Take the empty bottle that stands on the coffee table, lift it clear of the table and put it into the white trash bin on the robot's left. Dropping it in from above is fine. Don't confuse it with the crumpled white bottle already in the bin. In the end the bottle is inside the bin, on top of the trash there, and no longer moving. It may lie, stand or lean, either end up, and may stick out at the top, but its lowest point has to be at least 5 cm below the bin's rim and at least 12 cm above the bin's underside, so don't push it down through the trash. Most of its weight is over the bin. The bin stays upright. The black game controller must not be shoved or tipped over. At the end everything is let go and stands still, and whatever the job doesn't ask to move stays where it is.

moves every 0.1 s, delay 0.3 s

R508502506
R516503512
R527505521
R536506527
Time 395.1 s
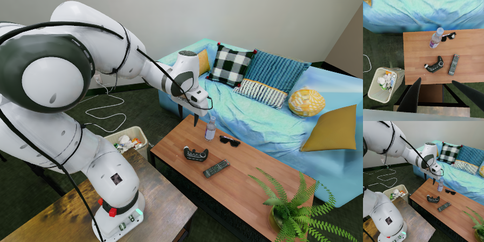C544 R509649402505600502573498432085e438532316

R543508530499500501500
R548510531
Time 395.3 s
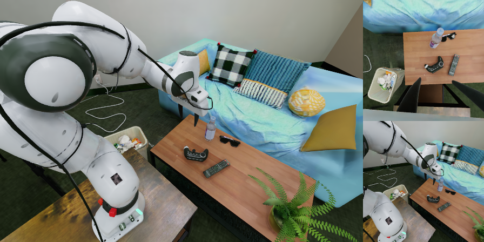C544 R510649403505600502573498432085e439532318

R550510531
R550510531498499501500
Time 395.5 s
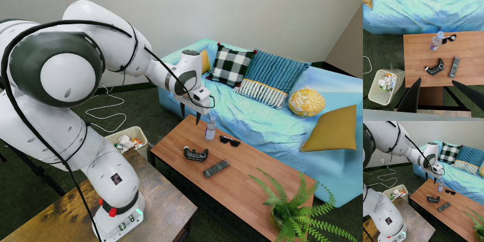C544 R514650407504600503573499431085e443532322

R549509531
R548509531498498502500
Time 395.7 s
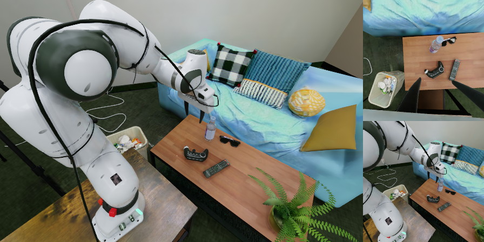C544 R520651411504600503572499431085e448532327

R547508530497498502500
R546508529497498502500
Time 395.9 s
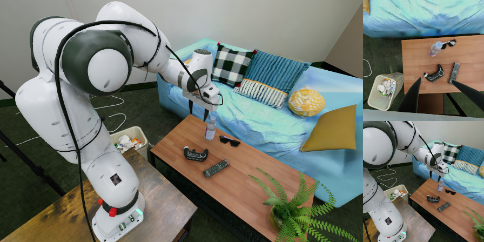C544 R526653416503600503572500431085e454534331

R546510528497499502500
R544511526497499502500
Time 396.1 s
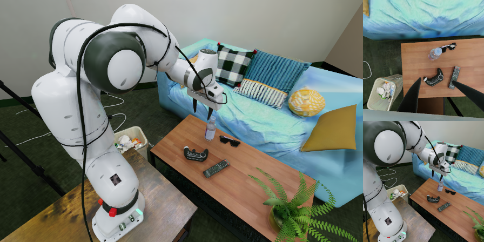C544 R531654420502600503572500431085e459536336

R535509519497498501500
R530512516497498501500
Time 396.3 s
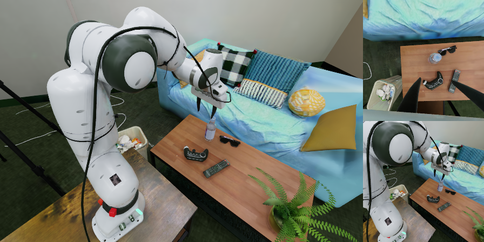C544 R536655425502600503572501431085e464538340

R526512513497498501500
R524512511497498501500
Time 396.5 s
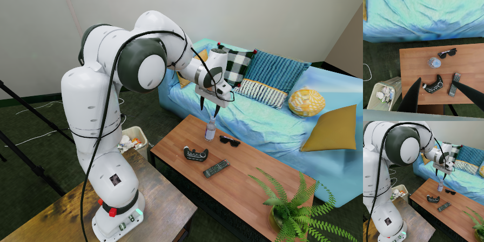C544 R542657429501600503572501431085e469541345

R522510509497498500500
R519510506
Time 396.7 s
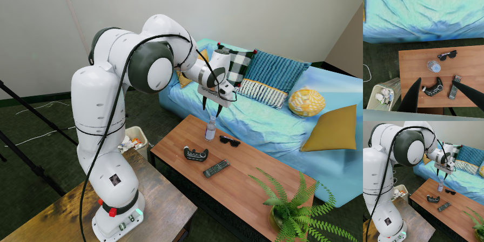C544 R544659430500600502572501431085e471543347

R515509503
R513508501
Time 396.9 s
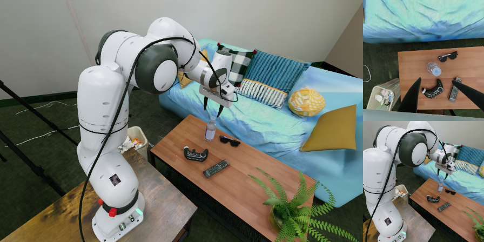C544 R546661432500600502572501431085e473545349

R512507500
R512507500
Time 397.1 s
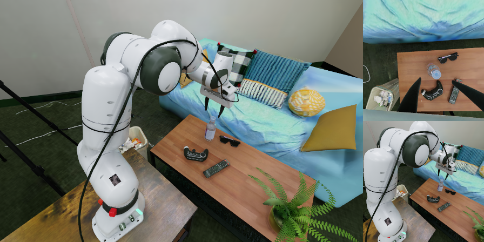C544 R547663433500600502572501431085e475546350

R512507500
R511505500
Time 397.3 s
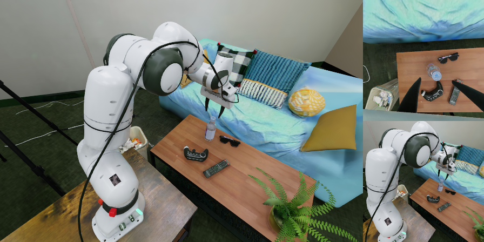C544 R548664433499600501572501431085e476547351

R511503500
R510501500
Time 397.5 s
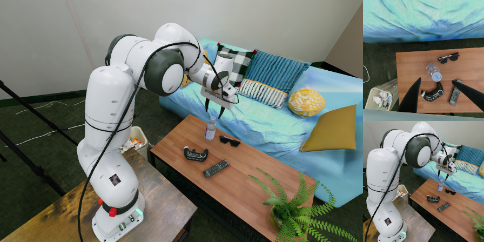C544 R548665433499600501572501431085e476548352

R510499500
R509499500
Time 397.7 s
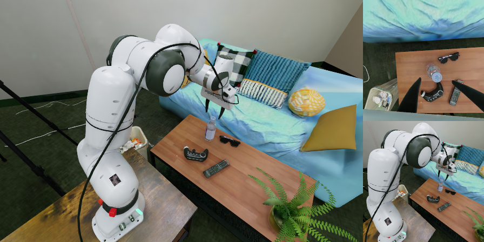C544 R548666433499600500572501431085e477548352

R507499500
R506499500
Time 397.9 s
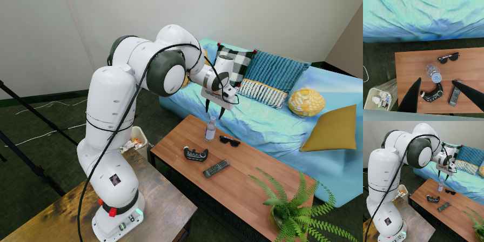C544 R549666433499600500573501431085e477548352

R506500500
R506500500
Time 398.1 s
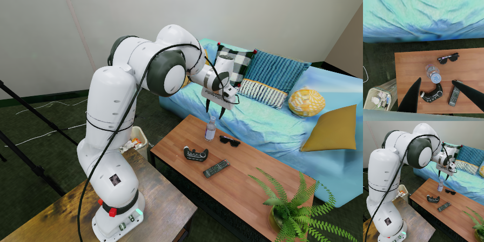C544 R549666434500600500573500431085e477548352

R505500499
R504500499
R504500499
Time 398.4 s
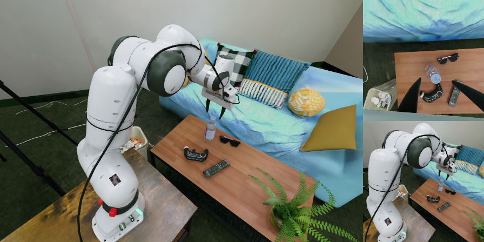C544 R550666434500600500573500431085e477548352

R504499499
R504499499
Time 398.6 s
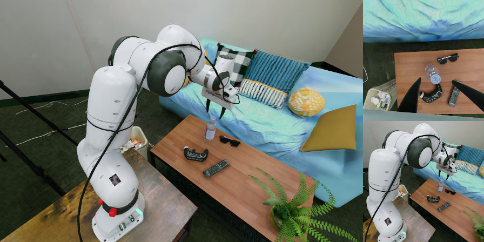C544 R550666434500600500573500432085e477549352

R503500499
R503500499
R503500499
R503500499
R503500499
R503500499
R503500499
R502499500
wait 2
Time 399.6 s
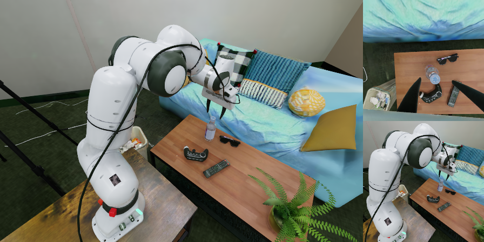C544 R550666433500600500573500432085e477549352

hold
hold
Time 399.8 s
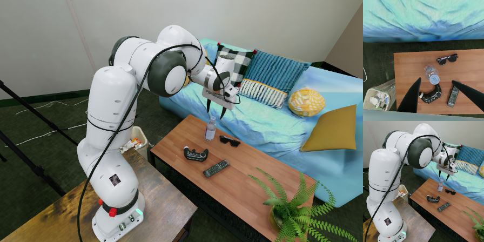C544 R551666433500600500573500432085e478549352

hold
R499505499
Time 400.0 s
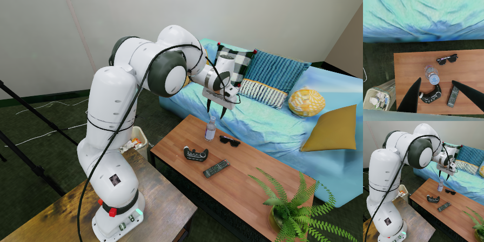C544 R551666433500600500573500432085e478549353

R498510499
R498515499500500501477
R498517500500500501477
R499514501501500500489
R500512502
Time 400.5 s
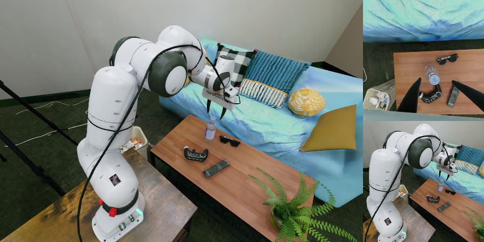C544 R550668433500600499573500432073e478549353

R501510502
R500509501
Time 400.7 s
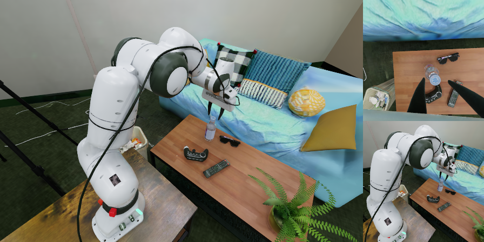C544 R550670433499600499573500432063e479550354

R500507501
R500508500
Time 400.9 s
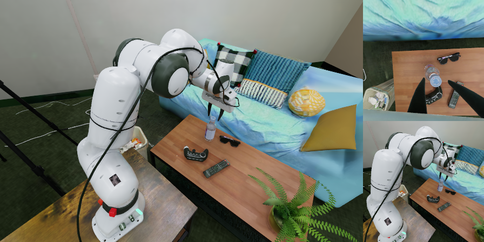C544 R550672433499600499573500432063e479551354

R500509500
R500508500
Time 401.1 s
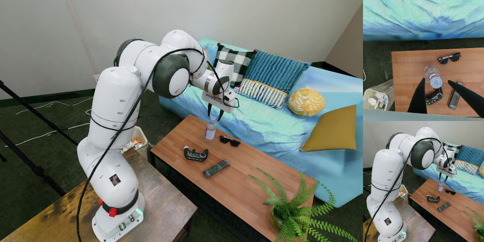C544 R550673433499600499573500432063e480551355

R500506500501501499460
R499504500501501499460
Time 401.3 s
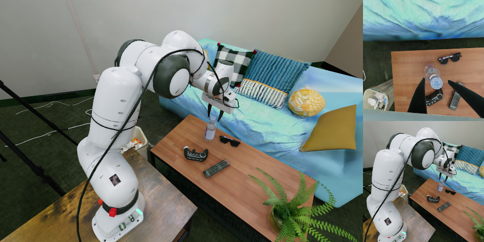C544 R550674433499600499573500432063e480552355

R500502500501501499460
R500501500501501499469
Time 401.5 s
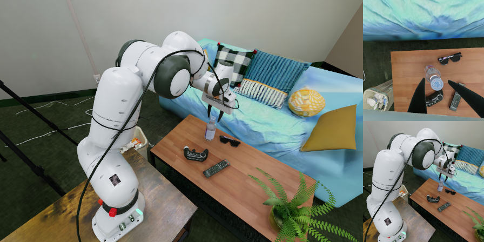C544 R550675433499600499573500432047e480552355

R500501500501501499469
R500501500501501499469
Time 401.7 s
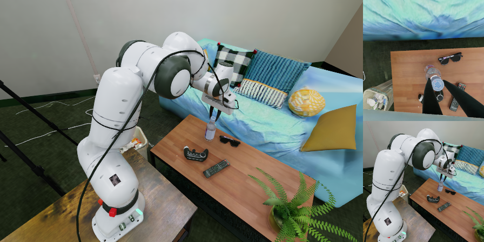C544 R550675433499600499573500432032e480552355

hold
hold
